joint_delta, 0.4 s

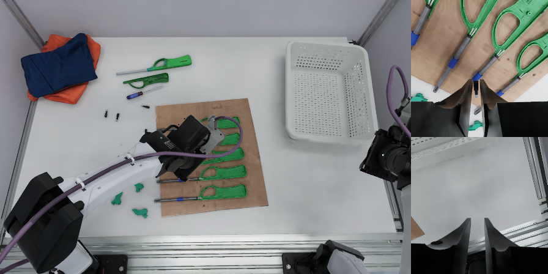R joints -22 65 62 -57 1 0, 226 -400 185, 45 -20 -87, -40 -92 1, 20. L joints -45 101 69 -37 1 4, 252 55 59, 21 -27 -94, -76 -65 1, 6. Camera 10 10 870, 39 -2 -92, -1 -100 1

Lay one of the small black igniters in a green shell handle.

R500500500500500500499 L361569615482569684494
